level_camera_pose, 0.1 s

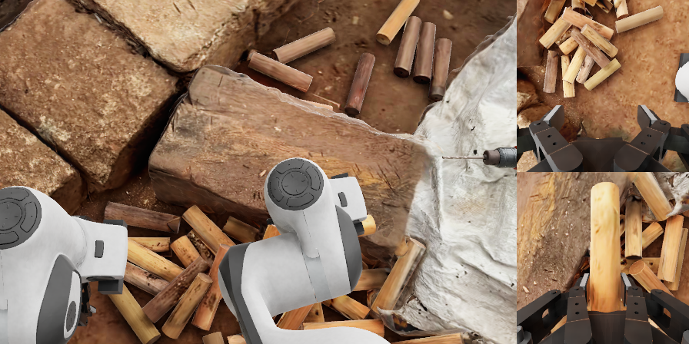R 85 1115 283, 12 99 6, 23 3 -97, 33. L -243 995 188, 3 100 0, -1 0 -100, 85. Camera 1326, 0 94 33, 100 0 0
R521779321512599506523503403033 L439749297503600500499500400085

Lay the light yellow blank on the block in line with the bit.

R527780329515599503519500402000
